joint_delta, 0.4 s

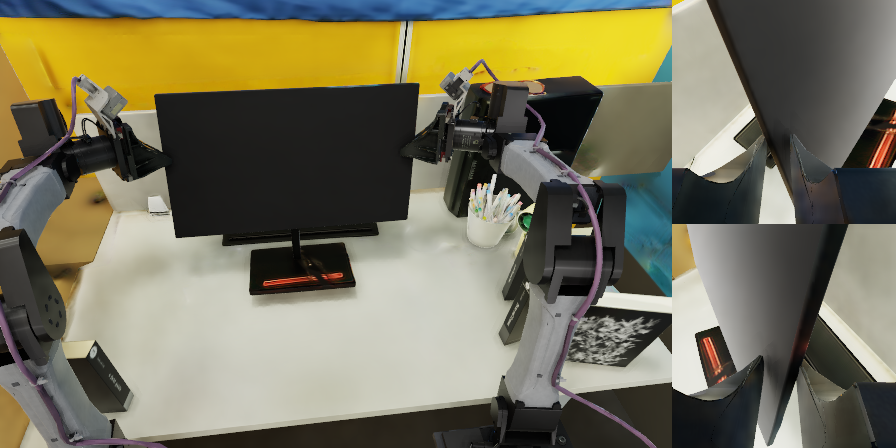R joints -9 107 92 -2 -71 -6, 484 -221 299, 45 89 -10, 87 -46 -17, 24. L joints 11 103 92 -10 63 16, 486 256 311, 59 -80 -16, -80 -60 4, 17. Camera -222 6 772, 72 -8 -69, -12 -99 0

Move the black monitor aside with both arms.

R504546595520529457476 L473542575529466519483
